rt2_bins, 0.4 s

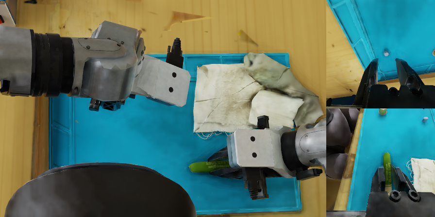R 151 -145 13, -5 72 -69, 100 6 0, 13. L 245 -5 37, -1 1 -100, -97 24 1, 30. Camera 2 0 853, 26 -8 -96, -1 -100 8

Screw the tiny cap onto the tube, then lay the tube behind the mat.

0 128 128 128 128 128 128 255 127 128 121 128 128 128 163
